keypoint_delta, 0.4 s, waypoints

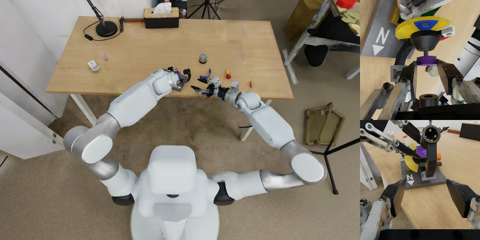R 91 800 655, -78 25 58, 60 0 80, 59. L -4 792 711, 24 64 73, -29 -67 68, 28. Camera 877, 1 88 48, 100 -1 0

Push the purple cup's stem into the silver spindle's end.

R500500500497500497502500504 L493509505499510491492494507
